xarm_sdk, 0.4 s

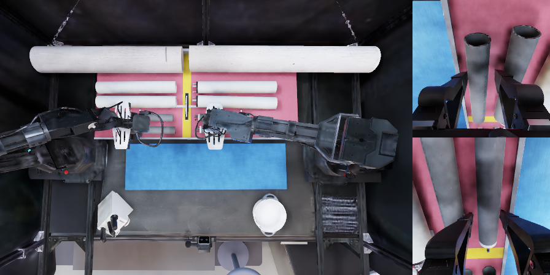R 98 -21 75, 0 -1 -100, -100 -1 0, 33. L 96 236 78, 0 -35 -94, 100 1 0, 35. Camera 1 1 861, 8 0 -100, 1 -100 1
right.set_servo_cartesian([98.5, -20.8, 74.7, -179.9, -0.5, -89.6])
right.set_gripper_position(440)
left.set_servo_cartesian([95.8, 236.3, 78.3, -179.9, 20.3, 90.9])
left.set_gripper_position(470)

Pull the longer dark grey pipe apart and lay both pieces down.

right.set_servo_cartesian([91.9, -31.8, 147.1, -180.2, 0.3, -89.6])
right.set_gripper_position(844)
left.set_servo_cartesian([91.5, 247.6, 150.8, -180.7, 21.0, 90.5])
left.set_gripper_position(850)
